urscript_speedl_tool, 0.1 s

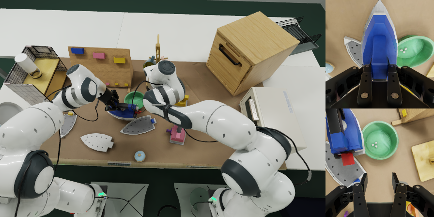R -73 849 548, -27 93 23, 35 -13 93, 49. L -250 916 508, 40 92 -4, 14 -2 99, 25. Camera 1046, 1 88 48, 100 -1 0

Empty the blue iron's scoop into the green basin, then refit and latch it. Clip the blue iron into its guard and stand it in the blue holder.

speedl(in_tool([-0.222, 0.143, -0.059, 0.37, 0.64, -0.08]), a=5) # right
rq_move(110) # right
speedl(in_tool([-0.200, -0.139, 0.122, -0.31, -0.13, -0.88]), a=5) # left
rq_move(254) # left
